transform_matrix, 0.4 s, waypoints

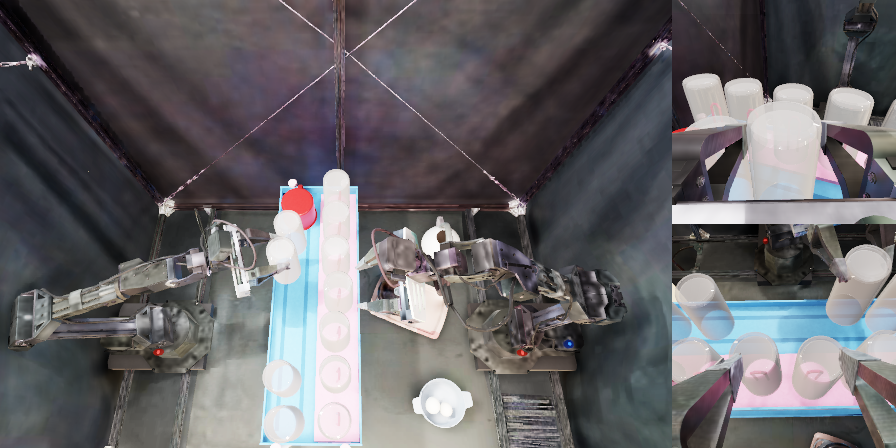R -2 -43 532, -2 82 -58, 100 3 1, 63. L 107 123 416, 27 -95 -15, -96 -28 0, 54. Camera -208 -7 1213, 43 2 -90, 1 -100 -1
right matrix: -0.027 1.000 -0.016 -0.002 0.577 0.029 0.816 -0.043 0.816 0.013 -0.577 0.532; gripper: 0.063
left matrix: 0.047 -0.961 0.273 0.107 -0.144 -0.277 -0.950 0.123 0.988 0.005 -0.152 0.416; gripper: 0.054

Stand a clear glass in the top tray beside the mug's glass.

right matrix: -0.028 0.999 -0.016 -0.002 0.578 0.029 0.816 -0.043 0.816 0.013 -0.578 0.532
left matrix: 0.037 -0.963 0.266 0.108 -0.126 -0.269 -0.955 0.110 0.991 0.002 -0.131 0.395; gripper: 0.041
